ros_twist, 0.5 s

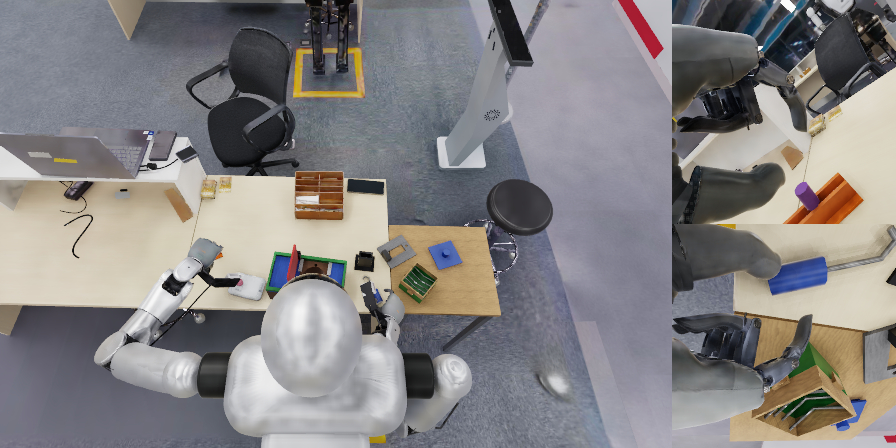R 331 -201 46, 43 39 -82, 69 -73 1, 43, tips 48 116 111, 43 170 116, 15 109 55, -1 115 59, -24 114 57. L 429 384 166, 36 26 -90, -86 47 -21, 36, tips 42 -119 95, 44 -151 129, 17 -105 64, 1 -110 63, -23 -110 63. Camera -118 -38 1402, 48 0 -88, 1 -100 0

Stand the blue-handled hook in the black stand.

right_twist: {linear: {x: 0.000, y: 0.001, z: -0.018}, angular: {x: 0.00, y: 0.00, z: 0.00}}
right_gripper: {position: 0.041}
right_thumb: {thumb_x: 0.000, thumb_y: 0.000, thumb_z: 0.000}
right_index: {index_x: 0.000, index_y: 0.000, index_z: 0.000}
right_middle: {middle_x: 0.000, middle_y: 0.000, middle_z: 0.000}
right_ring: {ring_x: 0.000, ring_y: 0.000, ring_z: 0.000}
right_little: {little_x: 0.000, little_y: 0.000, little_z: 0.000}
left_twist: {linear: {x: 0.000, y: 0.000, z: 0.000}, angular: {x: 0.00, y: 0.00, z: 0.00}}
left_gripper: {position: 0.040}
left_thumb: {thumb_x: 0.000, thumb_y: 0.000, thumb_z: 0.000}
left_index: {index_x: 0.000, index_y: 0.000, index_z: 0.000}
left_middle: {middle_x: 0.000, middle_y: 0.000, middle_z: 0.000}
left_ring: {ring_x: 0.000, ring_y: 0.000, ring_z: 0.000}
left_little: {little_x: 0.000, little_y: 0.000, little_z: 0.000}
